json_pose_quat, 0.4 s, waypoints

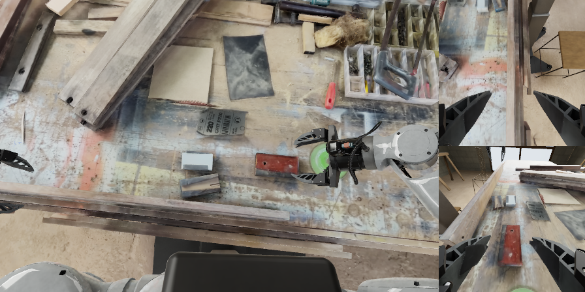R 292 -171 97, 4 80 -60, 100 -4 1, 77. L 189 493 127, -4 -38 -93, -100 6 1, 78. Camera 101 22 824, 29 1 -96, 4 -100 0
{"right": {"position": [0.292, -0.171, 0.097], "rotation": [0.308, -0.645, -0.619, -0.325], "gripper": 0.077}, "left": {"position": [0.189, 0.493, 0.127], "rotation": [0.144, 0.672, -0.715, 0.127], "gripper": 0.078}}

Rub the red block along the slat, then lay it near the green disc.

{"done": true}
